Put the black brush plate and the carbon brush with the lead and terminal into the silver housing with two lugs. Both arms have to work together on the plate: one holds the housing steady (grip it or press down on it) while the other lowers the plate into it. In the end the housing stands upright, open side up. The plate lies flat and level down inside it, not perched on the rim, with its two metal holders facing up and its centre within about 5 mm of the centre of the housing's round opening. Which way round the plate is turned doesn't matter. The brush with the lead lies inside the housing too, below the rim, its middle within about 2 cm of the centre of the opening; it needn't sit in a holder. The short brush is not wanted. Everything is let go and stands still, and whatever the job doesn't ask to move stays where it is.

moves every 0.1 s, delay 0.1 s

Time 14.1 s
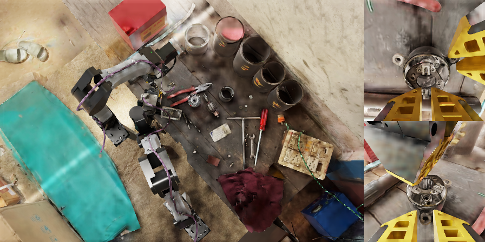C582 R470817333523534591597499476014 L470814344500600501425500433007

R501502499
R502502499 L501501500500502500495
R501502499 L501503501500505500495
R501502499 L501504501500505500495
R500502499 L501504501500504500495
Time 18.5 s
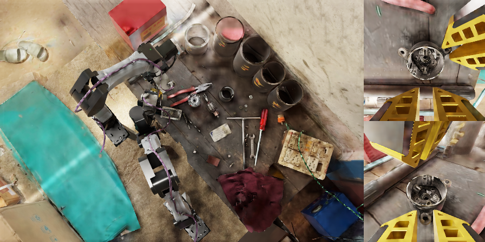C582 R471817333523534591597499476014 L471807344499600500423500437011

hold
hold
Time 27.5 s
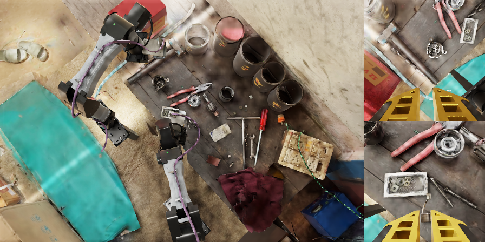C582 R492807299514580558598499478008 L466768351524597498492500400011

R463489575503506499493
R465495568501506498493
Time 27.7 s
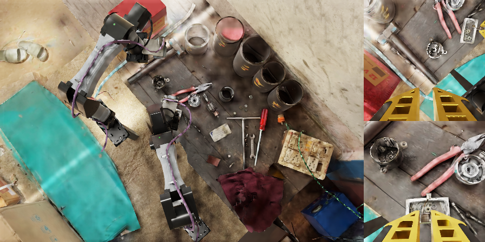C582 R484806314513578561597501478008 L466768351524597498492500400011

R467500563499505497493
R477509541498505497493
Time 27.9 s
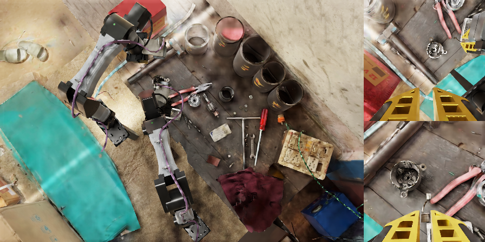C582 R478805327513577563597502477008 L466768351524597498492500400011

R488516521497505496493
R498516503496505496493
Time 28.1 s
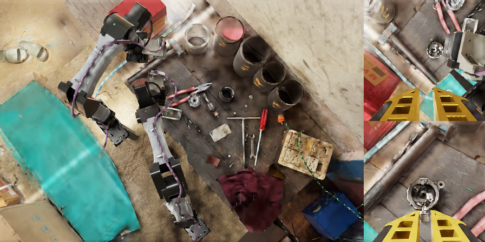C582 R473806335513576563597503477008 L466768351524597498492500400011

R500510501497504497493
R500503502499504497493
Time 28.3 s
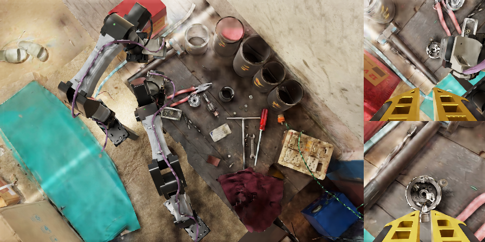C582 R472810335514578561597501476008 L466768351524597498492500400011

R500498502500504498493
R500498501500503498493
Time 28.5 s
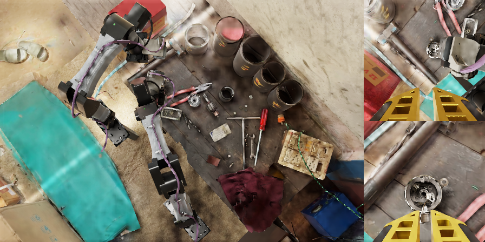C582 R472810336514578561597501476008 L466768351524597498492500400011

R500499500499503497493
R500499500499503497493
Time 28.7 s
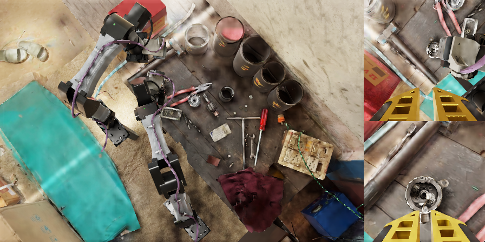C582 R472810336514578561597501476008 L466768351524597498492500400011

R501502504499504497493
R501506508499503497493
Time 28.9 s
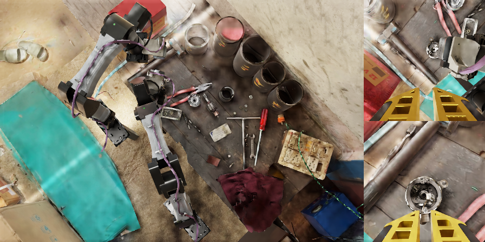C582 R472810336515578561597501475008 L466768351524597498492500400011

R502509509499503498493
R503510508498502498493
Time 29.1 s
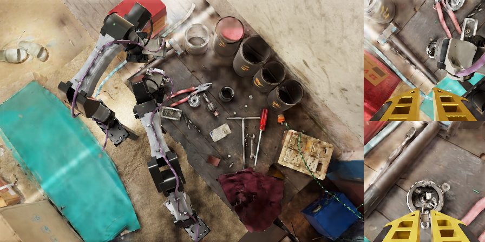C582 R472810338517577561597500474008 L466768351524597498492500400011

R504507507499502498493
R505506506
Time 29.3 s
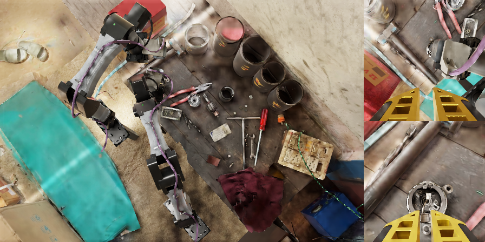C582 R472812339517578561596499474008 L466768351524597498492500400011

R506507504
R506506503
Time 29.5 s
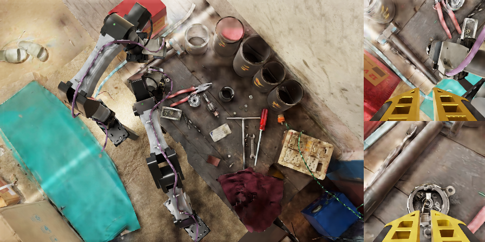C582 R472813340517578560596499474008 L466768351524597498492500400011

R506506503
R506506504
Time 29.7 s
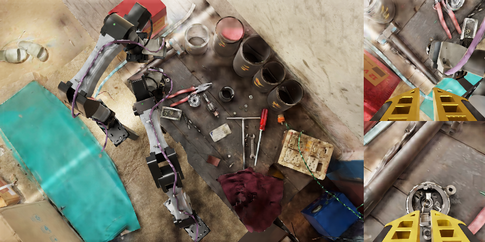C582 R472814340518578560596498474008 L466768351524597498492500400011

R505505504
R505504504
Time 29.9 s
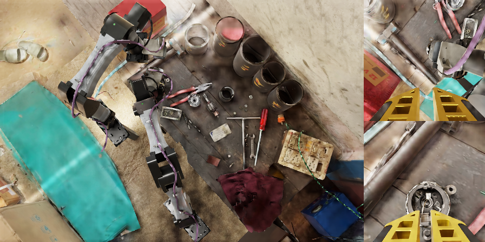C582 R472815340518578559596498474008 L466768351524597498492500400011

R505502504
R505501504
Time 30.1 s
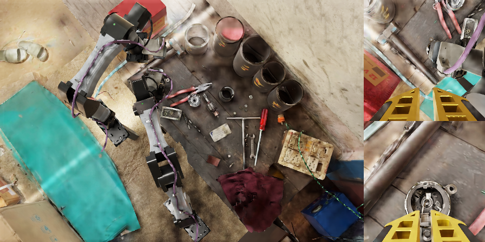C582 R472815339518579559596498474008 L466768351524597498492500400011

R505501504
R505501504
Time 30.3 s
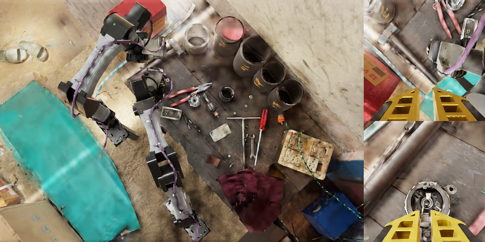C582 R472815340518578560596498473008 L466768351524597498492500400011

R503501502
R502501501
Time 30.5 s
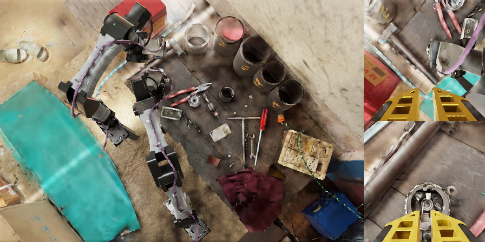C582 R472815340519578560596498473008 L466768351524597498492500400011

hold
hold
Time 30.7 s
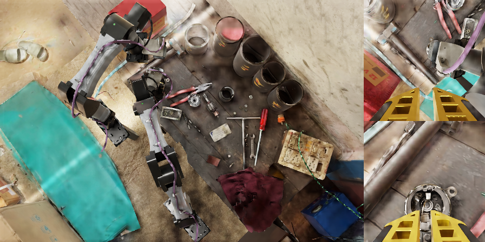C582 R472815340519577560596498473008 L466768351524597498492500400011

hold
hold
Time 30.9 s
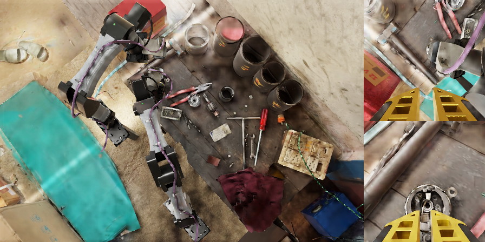C582 R472815341519577561596498473008 L466768351524597498492500400011

R501501499499500500514
R501501499499500500505
hold
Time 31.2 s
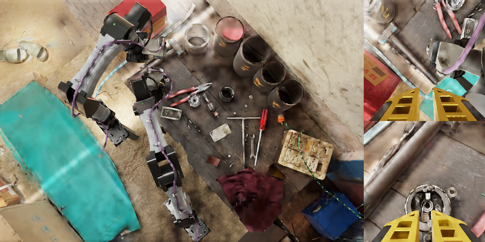C582 R472815341519577561596498473013 L466768351524597498492500400011

hold
hold
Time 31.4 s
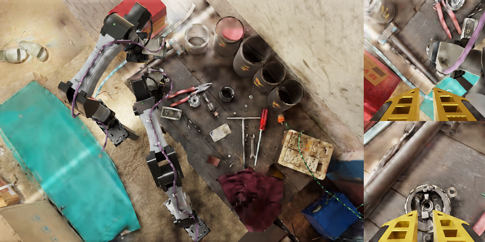C582 R472815341519577561596498473013 L466768351524597498492500400011

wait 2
R500499499
R500498499
R500489499
R500480499
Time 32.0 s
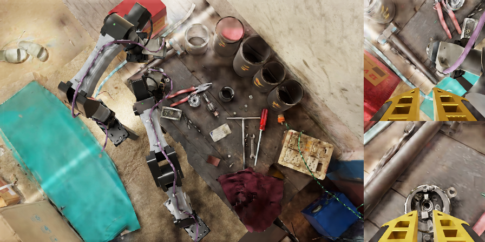C582 R472815340519577560596498473013 L466768351524597498492500400011

R495469487
R491460474
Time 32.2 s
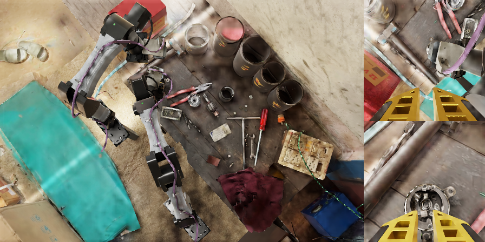C582 R472814340519578560596497473013 L466768351524597498492500400011

R487453459
R484441450
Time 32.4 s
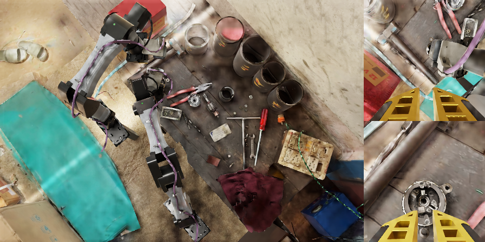C582 R473813337520579557596496472013 L466768351524597498492500400011

R483447462504500501500
R488463477504500501500
